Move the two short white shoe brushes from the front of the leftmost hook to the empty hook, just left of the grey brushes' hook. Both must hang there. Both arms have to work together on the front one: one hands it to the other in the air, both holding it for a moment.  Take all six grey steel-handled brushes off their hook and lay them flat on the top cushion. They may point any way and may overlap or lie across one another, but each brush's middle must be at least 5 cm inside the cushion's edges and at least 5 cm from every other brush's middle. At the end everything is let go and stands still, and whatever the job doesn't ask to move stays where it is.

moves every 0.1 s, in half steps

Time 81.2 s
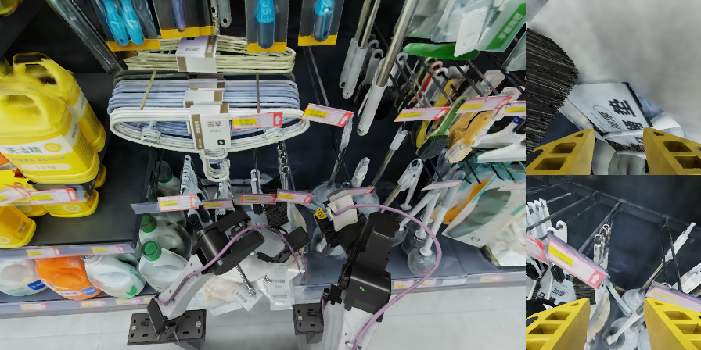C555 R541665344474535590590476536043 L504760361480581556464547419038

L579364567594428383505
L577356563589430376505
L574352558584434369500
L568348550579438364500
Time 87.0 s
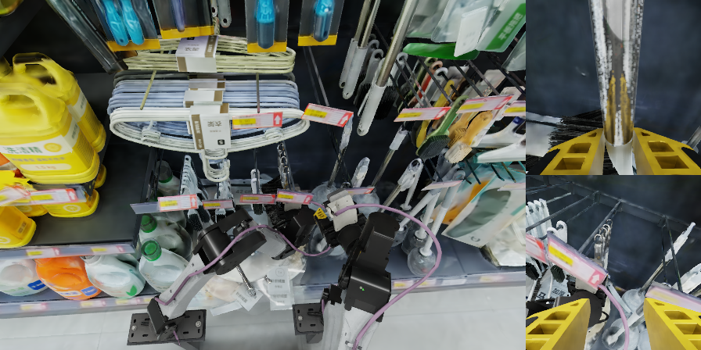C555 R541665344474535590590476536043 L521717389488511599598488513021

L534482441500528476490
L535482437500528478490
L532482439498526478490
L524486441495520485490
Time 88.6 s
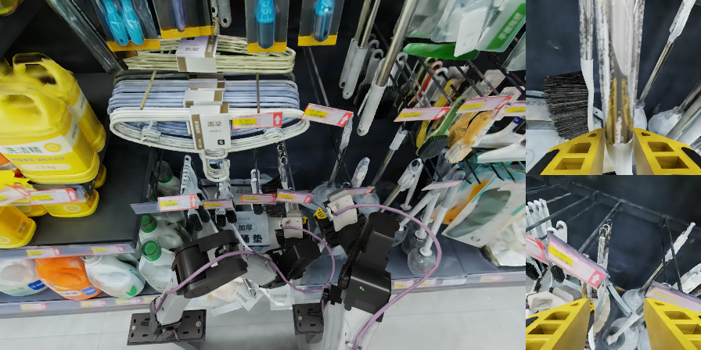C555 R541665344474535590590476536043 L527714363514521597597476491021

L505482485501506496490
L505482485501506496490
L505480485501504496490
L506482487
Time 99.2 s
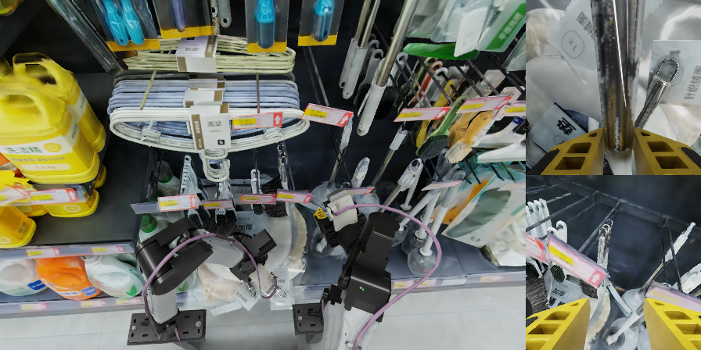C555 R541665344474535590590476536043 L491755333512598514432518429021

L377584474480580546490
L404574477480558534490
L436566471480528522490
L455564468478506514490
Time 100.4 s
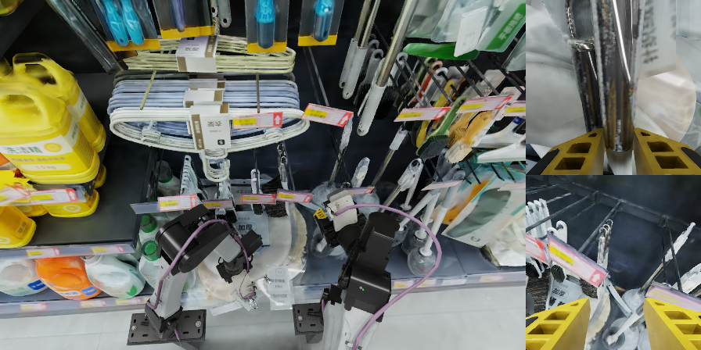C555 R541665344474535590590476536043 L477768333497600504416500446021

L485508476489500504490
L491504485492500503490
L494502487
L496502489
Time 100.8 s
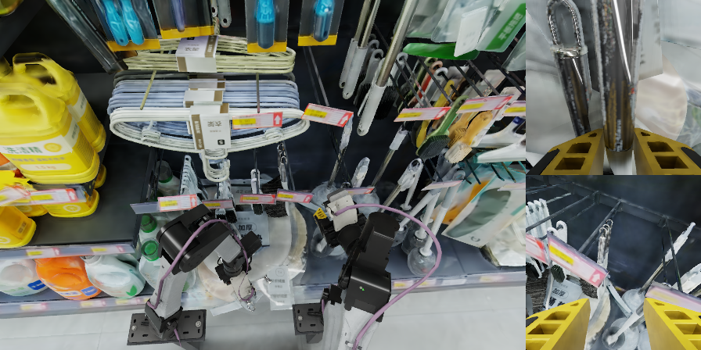C555 R541665344474535590590476536043 L476769331496600502415498447021

L496502491
L499502492
L499500494
L499500494
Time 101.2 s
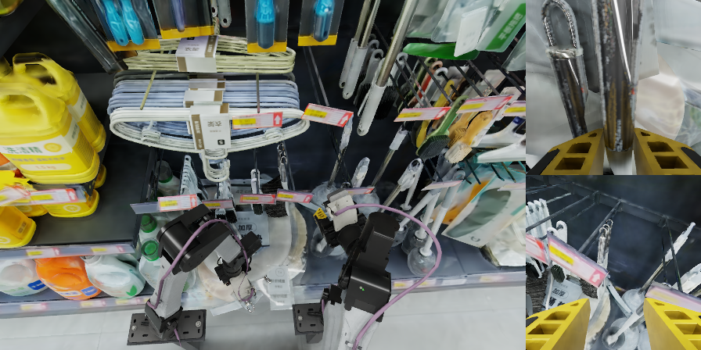C555 R541665344474535590590476536043 L476769331495600502415497447021

L499500496
hold
hold
hold
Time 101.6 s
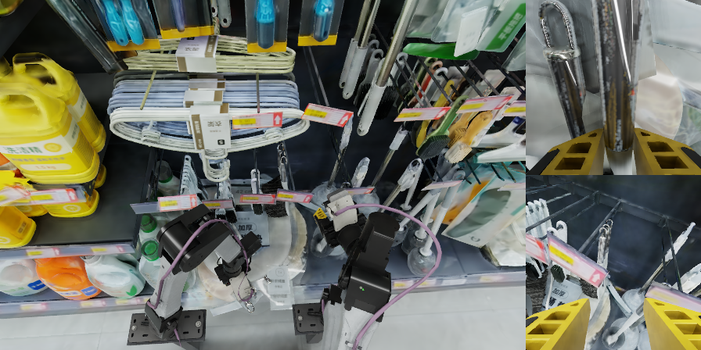C555 R541665344474535590590476536043 L475769331495600501415496447021

hold
hold
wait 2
L502500502502500498519
L502500502502500498519
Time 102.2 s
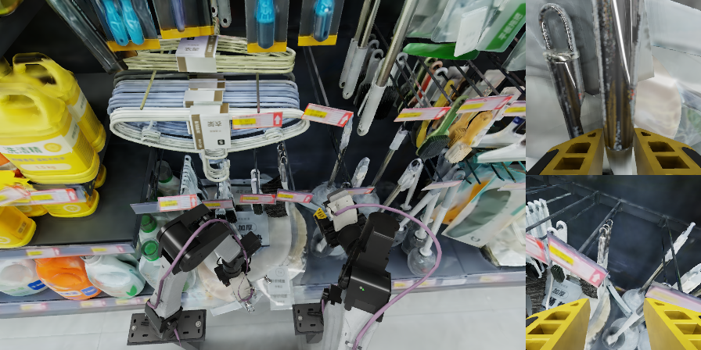C555 R541665344474535590590476536043 L476769330496600499416496447030

L502500502502500500517
L499500508
L498500511507500503500
L500500510507500503500
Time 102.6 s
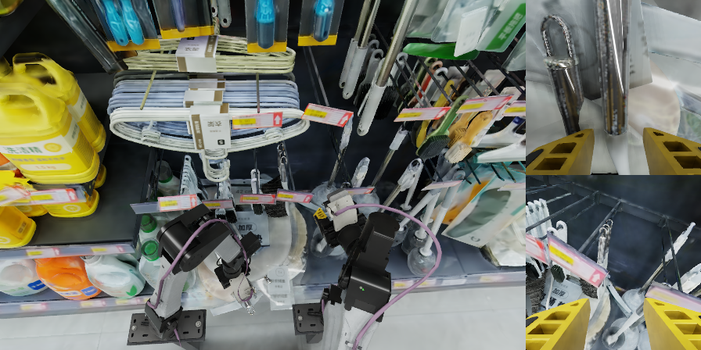C555 R541665344474535590590476536043 L476769329496600498416496447038

L501474496505494505500
L504450479505490507500
L542436529537464493500
L581430585571442477500
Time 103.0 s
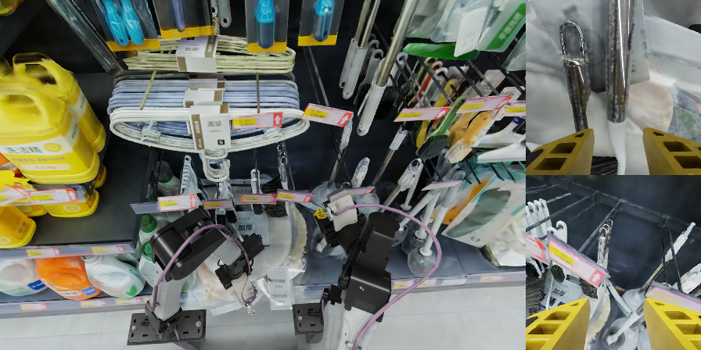C555 R541665344474535590590476536043 L478764330496600506420500440038

L602426624590416457500
L613418640599400439500
L619400637595396419500
L622386630592396406500
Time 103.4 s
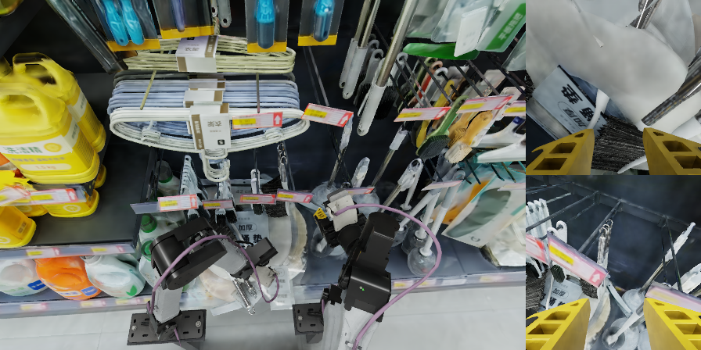C555 R541665344474535590590476536043 L491757344504589545454542422038

L615376619582400393505
L610372612577402386505
L602374601569408377500
L594376592564412372500
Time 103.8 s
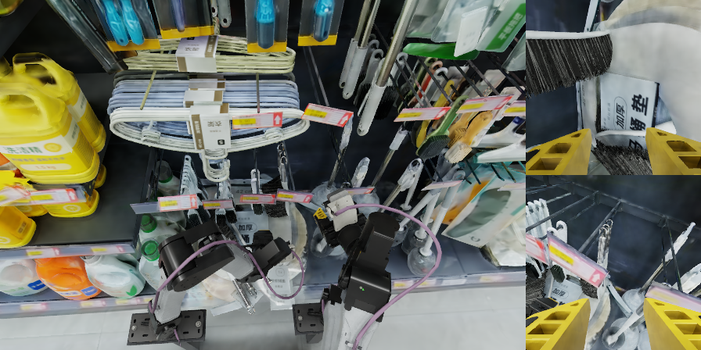C555 R541665344474535590590476536043 L505745357512565575514574434043

L583374584559418365500
L576368582555422360500
L563370578551430356500
L552374574549436359500
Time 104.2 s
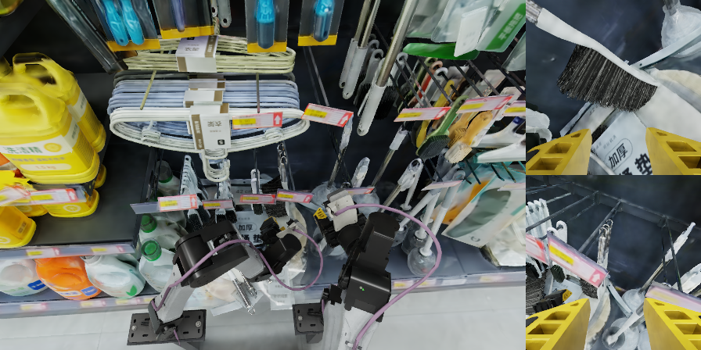C555 R541665344474535590590476536043 L514734368511539591572560465043

L535372571547440347500
L522368573549442336500
L510392567541456370500
L499422563530468411500
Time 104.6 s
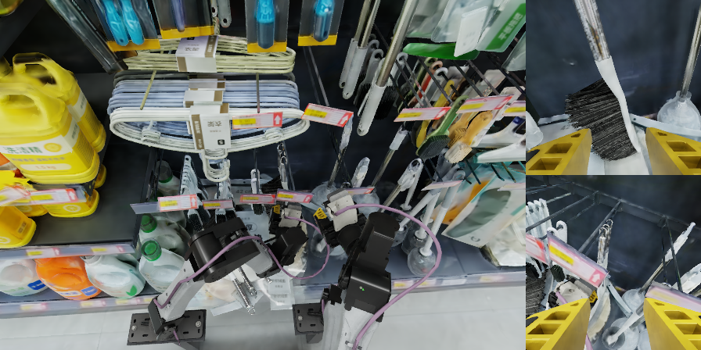C555 R541665344474535590590476536043 L519723378506517598599510493043

L493446542521480447500
L496460523514488467500
L502464510512492475500
L503464508511494480500
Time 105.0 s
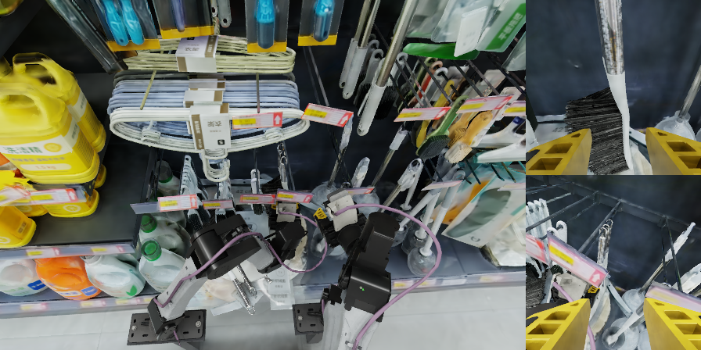C555 R541665344474535590590476536043 L518721381503514599600499498043

L503466508511494482500
L503466508511494484500
L503470506510496486500
L501480504506496491500
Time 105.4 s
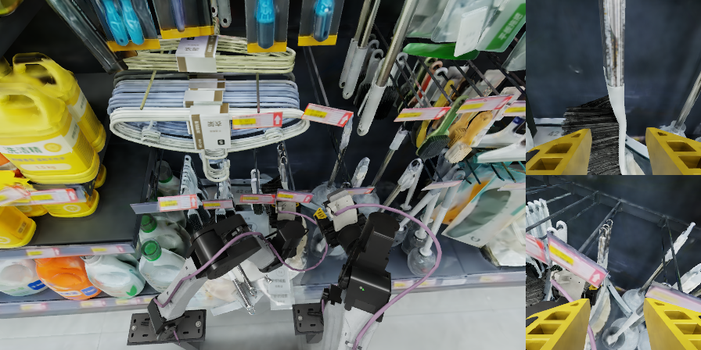C555 R541665344474535590590476536043 L519718382501510599600493500043

L500490500
L500496500
hold
hold
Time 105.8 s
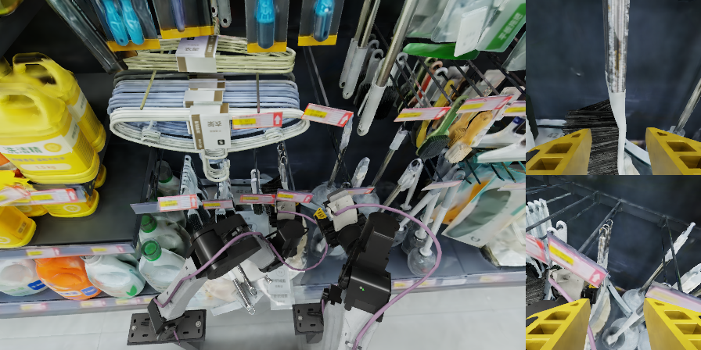C555 R541665344474535590590476536043 L519716382500509600600491501043

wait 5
L505504528500504502500
L510504553
L511508579501506504500
L507512592501506506500
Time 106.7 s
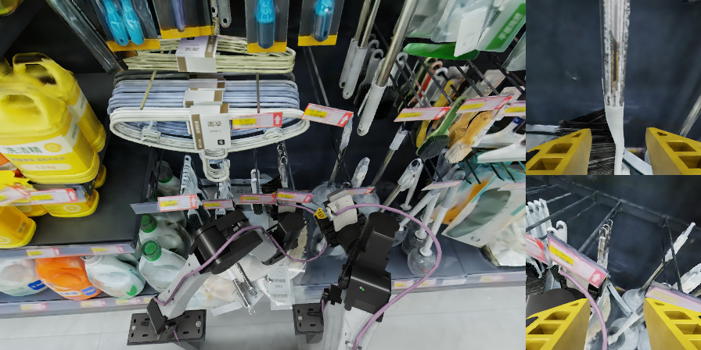C555 R541665344474535590590476536043 L519716390500507600599489501043

L502512579499504506500
L497510562499500504500
L500506533
L503506516
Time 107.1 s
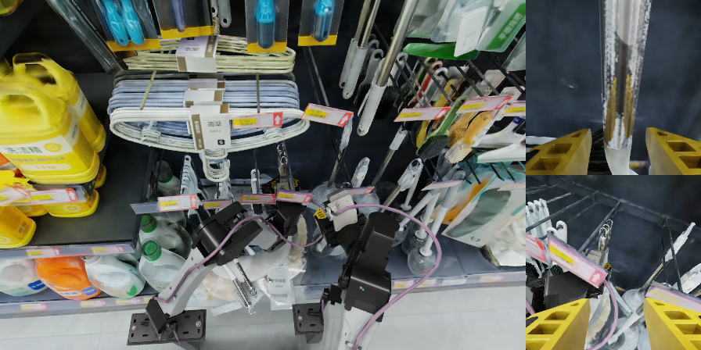C555 R541665344474535590590476536043 L519717399498506600599488503043

L503508506497504507500
L501510504497504507500
L501508504497502507500
L501508504497502507500
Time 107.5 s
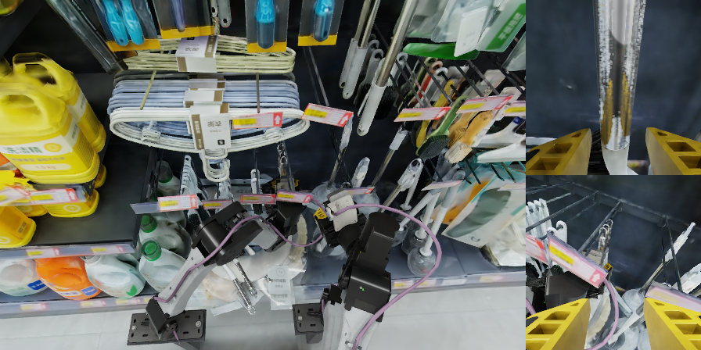C555 R541665344474535590590476536043 L519717400499507600599489502043

L499508504
L498506502
hold
hold
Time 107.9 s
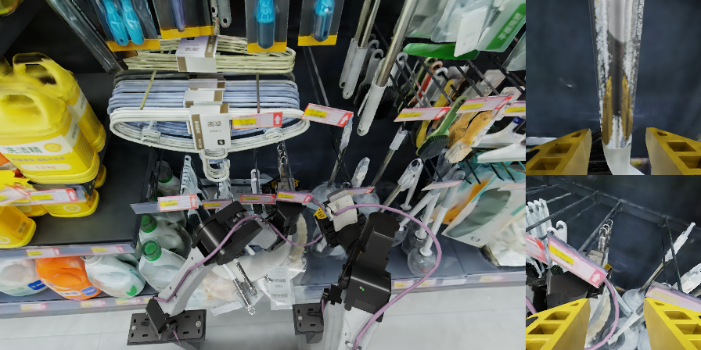C555 R541665344474535590590476536043 L519718400499508600600491501043

hold
hold
L500498500502500498460
L500498500502500498460
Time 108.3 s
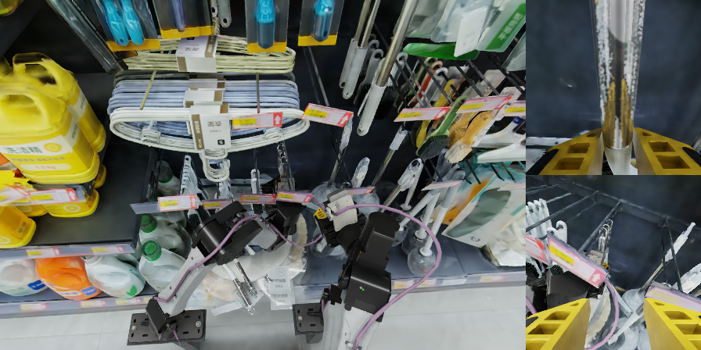C555 R541665344474535590590476536043 L519718400499508600600491501022

L500498500502500498478
L500498500502500498480
L502498500502500498480
L502498500500500498480
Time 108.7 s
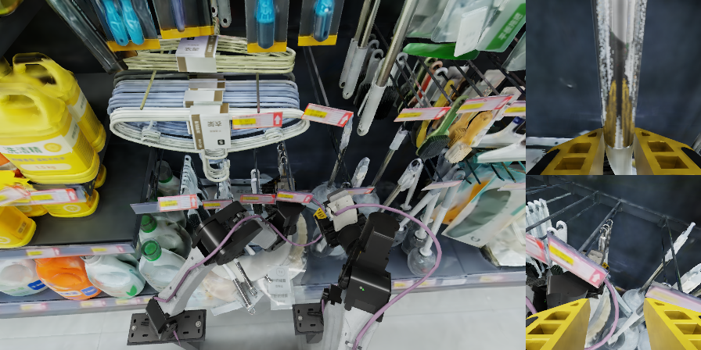C555 R541665344474535590590476536043 L519718400499507600600491501021

L503494495499500496490
L504488491501498494490
L515486473501498484490
L524482455501496471490
L528480432500496469490
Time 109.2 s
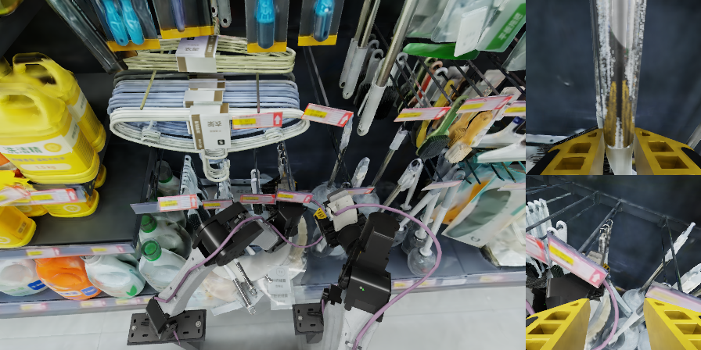C555 R541665344474535590590476536043 L521718398500507600599485501021

L527480414499498474490
L518482401497498484490
L513484396494500491490
L509488407493500495490
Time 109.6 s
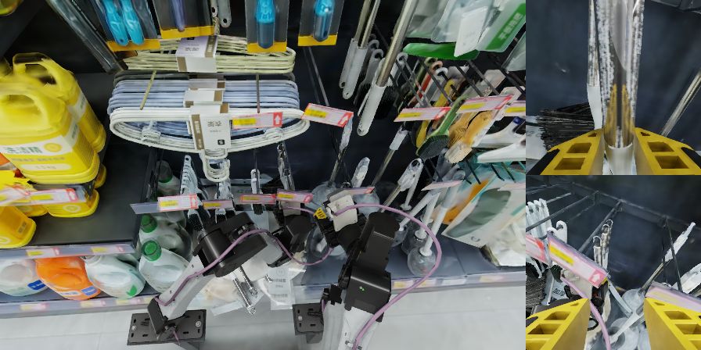C555 R541665344474535590590476536043 L525716384501508600597477501021

L505490418490502500490
L502492433490500502490
L499494437488500502490
L501488441488502502490
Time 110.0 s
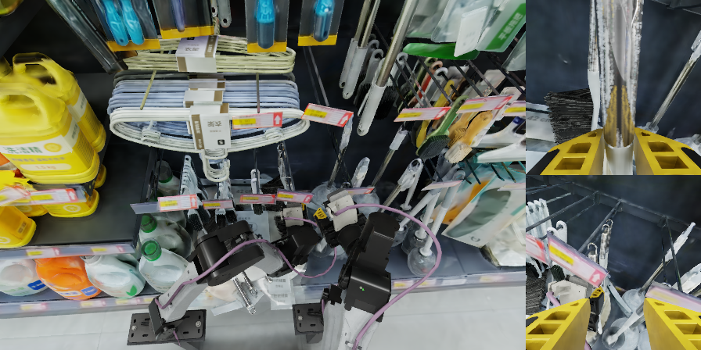C555 R541665344474535590590476536043 L527716375502511599597475501021

L501484441491502504490
L497486440489500506490
L491488441489498506490
L495480440491502504490
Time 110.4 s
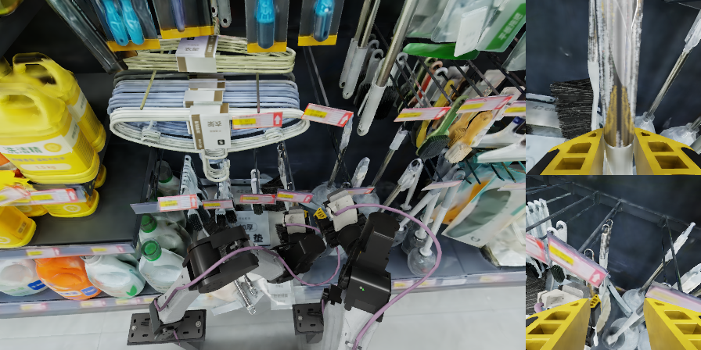C555 R541665344474535590590476536043 L528715368503516599597476501021

L501472441494506499490
L502474455
L500474469
L498478480
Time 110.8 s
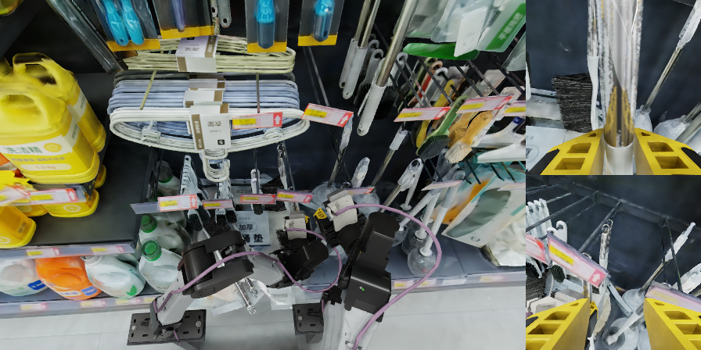C555 R541665344474535590590476536043 L528714363505519598597476500021

L497480484
L497480484
L499480484
L499480486
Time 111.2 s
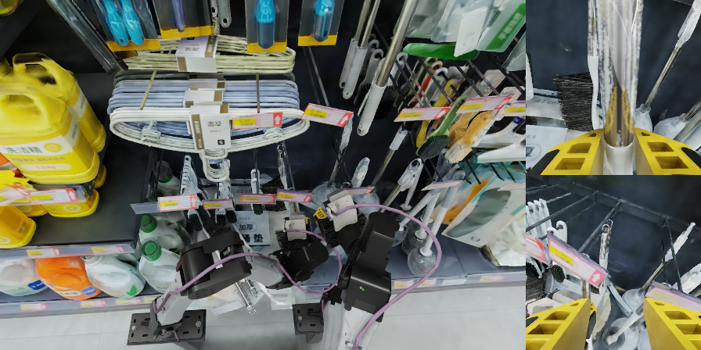C555 R541665344474535590590476536043 L528713362505519598597476499021

L499484492
L498490498
L496496503
L497498505
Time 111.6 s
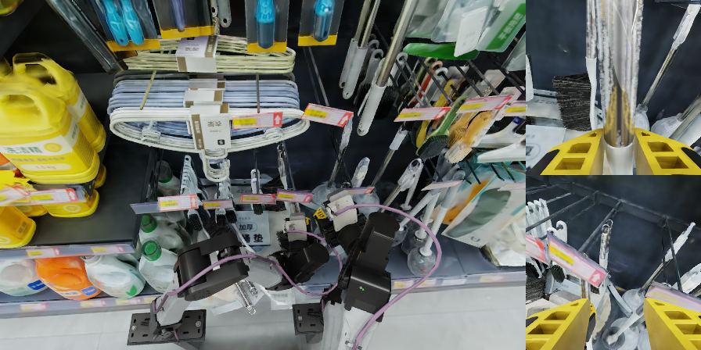C555 R541665344474535590590476536043 L528712361506519598597476498021

L496498503
L496498503
L496498503
L496498503
L496498503
L498498502
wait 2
L517504495506520487490
L534510488510544476490
L536528463506562479490
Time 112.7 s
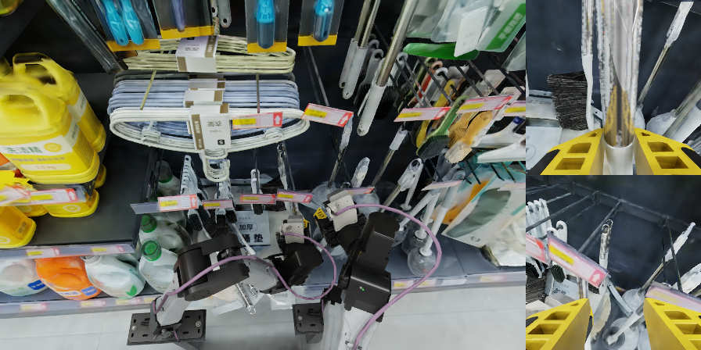C555 R541665344474535590590476536043 L528714359516517597596473489021

L538536442503574481490
L535538424492576512490
L535532412485574539490
L531500417481572561490
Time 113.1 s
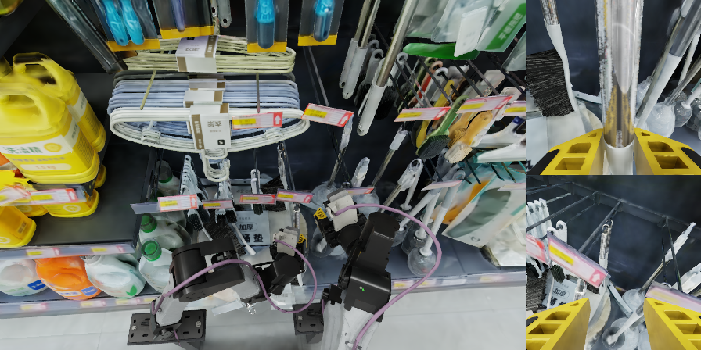C555 R541665344474535590590476536043 L529720350543526587590481461021

L526480422477570573490
L505490426475574584490
L489506431474576590490
L472544434473578596490
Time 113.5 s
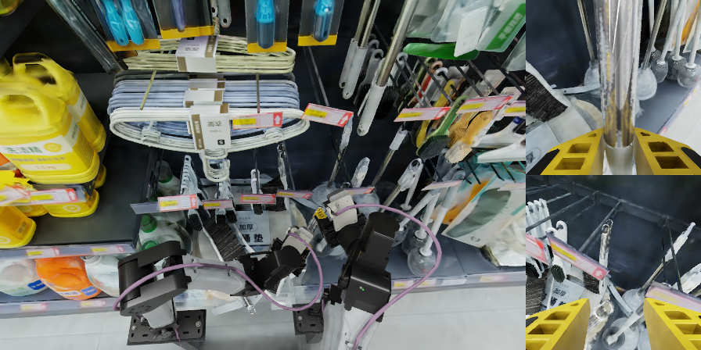C555 R541665344474535590590476536043 L531710340557548567574505433021

L455572441475578598490
L443602443475580596490
L439612444472582593490
L438616448471586585490
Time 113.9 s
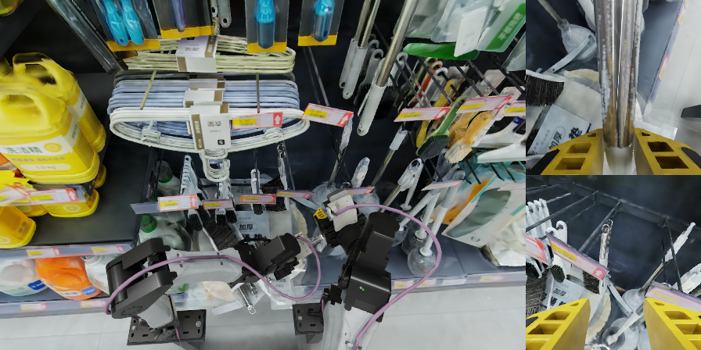C555 R541665344474535590590476536043 L523720335549574545545523414021

L438622452468588579490
L431634456467592575490
L423636459466596571490
L421624470470602567490
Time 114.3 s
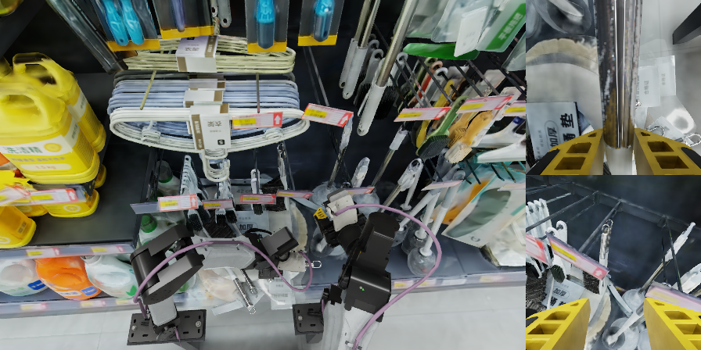C555 R541665344474535590590476536043 L511741332525595516492519402021

L421610478473604562490
L422594484474608558490
L423586488473612554490
L418578487469610551490
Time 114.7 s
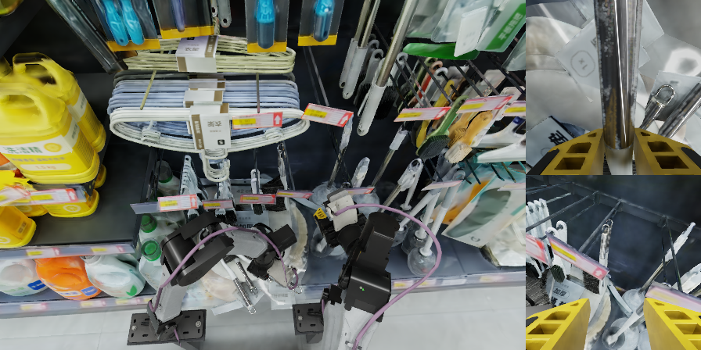C555 R541665344474535590590476536043 L502755333502600502442503419021

L410574488465608551490
L423568490467588543490
L440564493472568534490
L457558490478534522490
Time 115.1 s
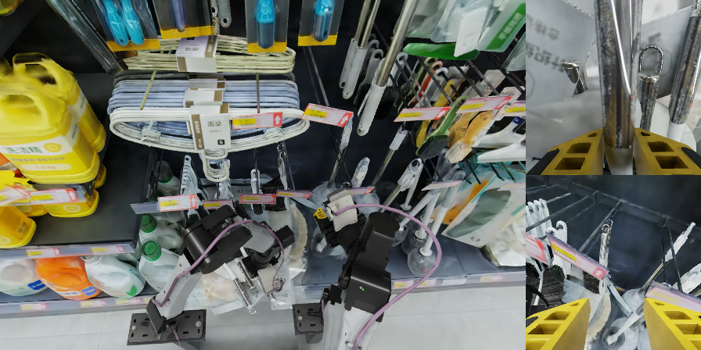C555 R541665344474535590590476536043 L495765335485599496415485450021

L467556488481506518490
L473540485484494513490
L477528484488492510490
L481514483487494508490
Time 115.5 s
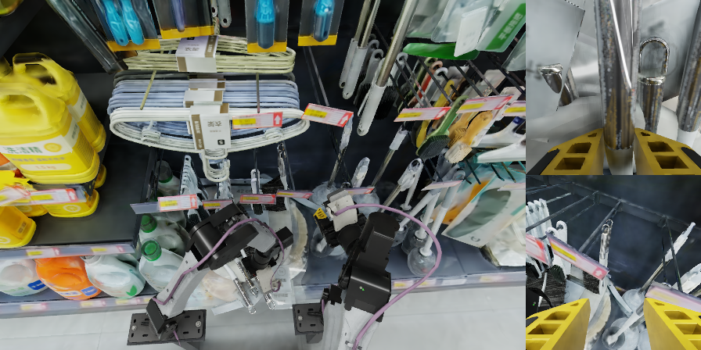C555 R541665344474535590590476536043 L494769336482598495414482452021

L480512481487494508490
L478512480488494510490
L478512480488494510490
L480512479488494510490
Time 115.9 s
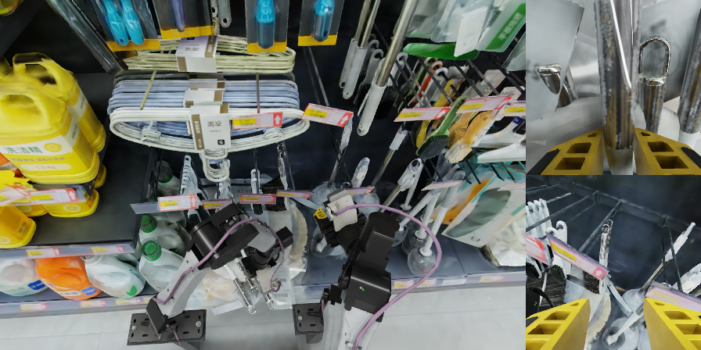C555 R541665344474535590590476536043 L493770335481598494414481452021

L482508479489496508490
L487502484491496506490
L492498489494498503490
L495498495
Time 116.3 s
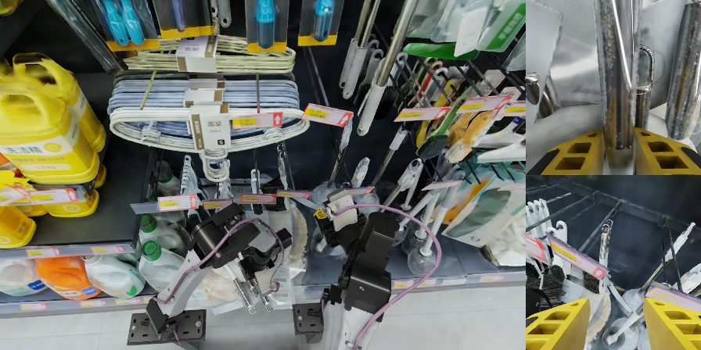C555 R541665344474535590590476536043 L491771333478597489416476452021

hold
hold
hold
L500500500500500500519
L500500500500500500519
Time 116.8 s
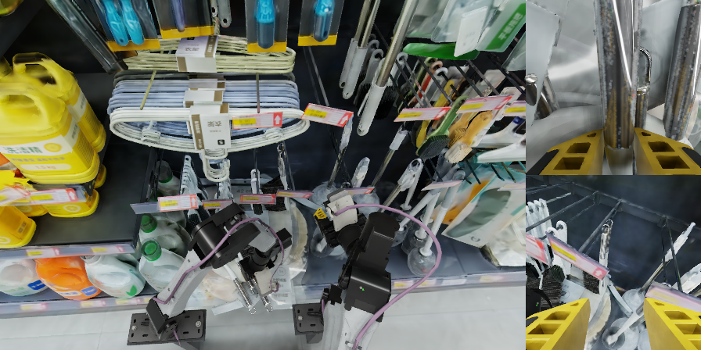C555 R541665344474535590590476536043 L491771333478597489416476451030

L500500500500500500517
hold
hold
hold
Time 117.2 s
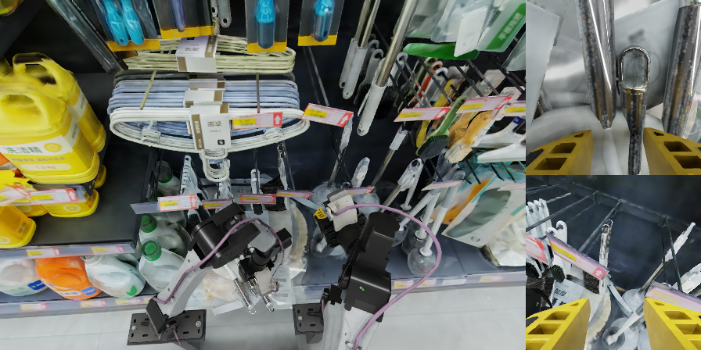C555 R541665344474535590590476536043 L491771333478597489416475451038

L508476490500498502500
L514452479501494504500
L545444526535474490500
L576440580571456475500
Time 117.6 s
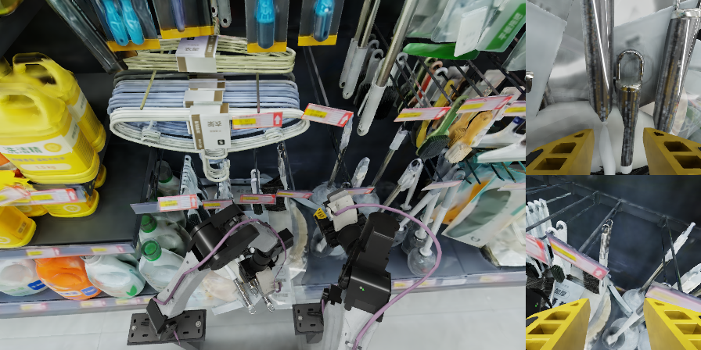C555 R541665344474535590590476536043 L493767334478597493420478444038

L595434621596434458500
L596432637608420446500
L592424634604412434500
L591412630600410423500
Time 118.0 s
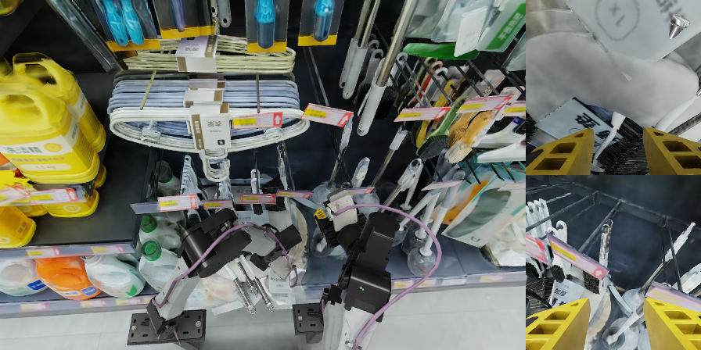C555 R541665344474535590590476536043 L503760349492595532444522420038

L590402624594410412500
L587392620588410402500
L583384611582412393505
L578378606579416388505
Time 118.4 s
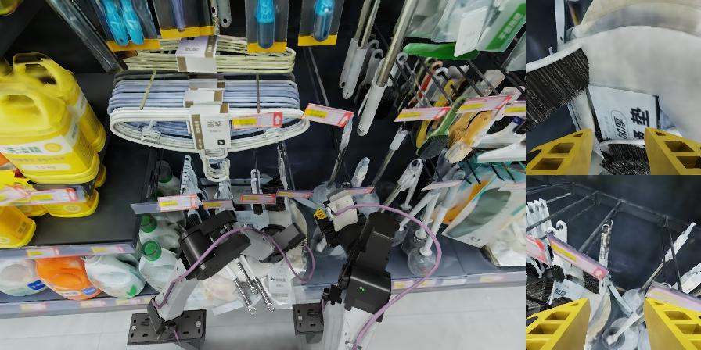C555 R541665344474535590590476536043 L512751365504577564495564424041

L568376595574420381500
L559380587569424377500
L545386577564428372500
L533392569559432369500
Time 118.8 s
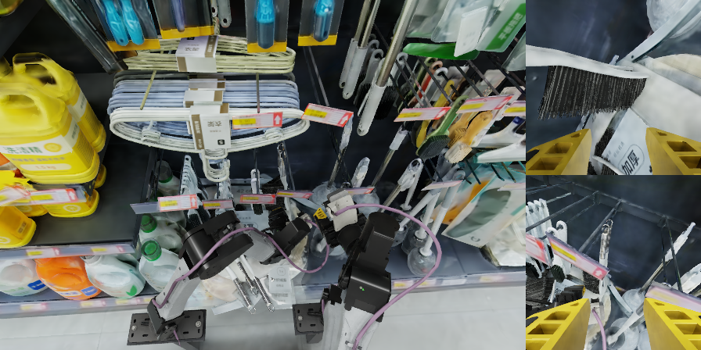C555 R541665344474535590590476536043 L519738377509551586553570453043

L522390565557438367500
L512386563555442366500
L501372563556446353500
L489358563560448339500
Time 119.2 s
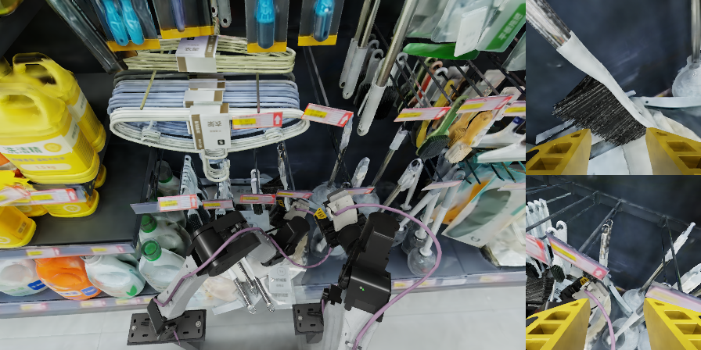C555 R541665344474535590590476536043 L521729384507527596592535484043

L480386555550460375500
L477422543537472414500
L484448523523484449500
L492462512517490468500
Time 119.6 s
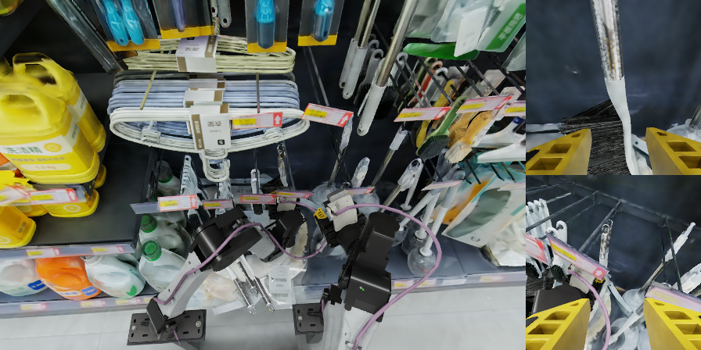C555 R541665344474535590590476536043 L518722391501513599600501499043

L497464505514494477500
L498466502515494481500
L500468502513496481500
L498470502513496483500
